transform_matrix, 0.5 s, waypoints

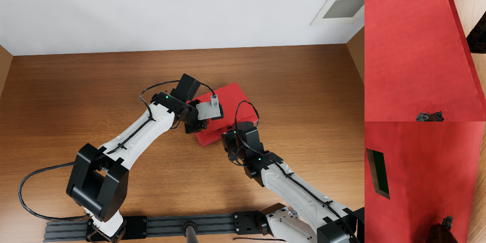R 292 -144 57, 58 22 -78, -73 -28 -63, 0. L 330 -69 120, 5 -59 -81, -100 -9 1, 0. Camera 68 20 797, 37 -1 -93, -4 -100 -1
right matrix: 0.358 -0.728 0.585 0.292 -0.934 -0.281 0.221 -0.144 0.003 -0.625 -0.780 0.057; gripper: 0.000
left matrix: 0.081 -0.996 0.049 0.330 -0.803 -0.094 -0.588 -0.069 0.590 0.008 -0.807 0.120; gripper: 0.000

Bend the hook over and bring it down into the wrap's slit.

right matrix: 0.354 -0.738 0.575 0.289 -0.935 -0.280 0.217 -0.146 0.001 -0.615 -0.789 0.054
left matrix: 0.089 -0.994 0.065 0.332 -0.807 -0.110 -0.580 -0.068 0.583 -0.001 -0.812 0.111
